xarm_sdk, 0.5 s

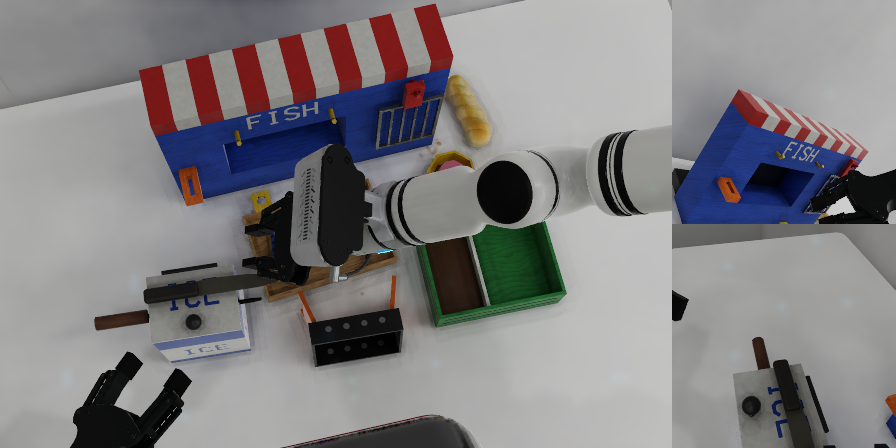R 382 95 171, 21 67 -71, 97 -23 7, 27. L 259 209 229, 74 -65 -18, -46 -68 57, 62. Camera 99 70 1032, 32 -6 -95, -19 -98 0
right.set_servo_cartesian([382.0, 94.8, 170.8, 174.5, -44.2, 80.2])
right.set_gripper_position(376)
left.set_servo_cartesian([259.0, 209.2, 229.0, 107.3, -53.6, 34.9])
left.set_gripper_position(850)

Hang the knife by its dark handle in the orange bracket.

right.set_servo_cartesian([364.0, 161.9, 170.0, 180.1, -38.9, 87.5])
right.set_gripper_position(366)
left.set_servo_cartesian([259.0, 209.0, 228.9, 107.3, -53.6, 34.9])
